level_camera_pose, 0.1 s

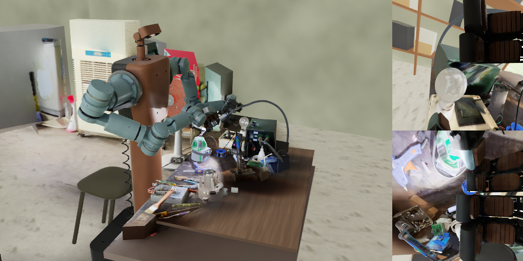R 53 707 1893, 21 91 -35, -71 -10 -69, 0, tips -68 -88 89, -68 -96 101, -41 -91 86, -14 -82 62, 5 -92 53. L 233 698 2079, 76 60 -25, 1 -40 -92, 147, tips -81 47 121, -118 210 87, -92 222 82, -12 82 61, 8 92 53. Camera 842, 0 34 94, 100 0 0
R513677723521591465429490431000t500500500i500500500m500500500r500500500l500500500 L558675770576560475501460408147t500500500i500500500m500500500r500500500l500500500

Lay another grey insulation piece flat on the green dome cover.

R513678723521591465429490430000 L559674770576560474501460408147
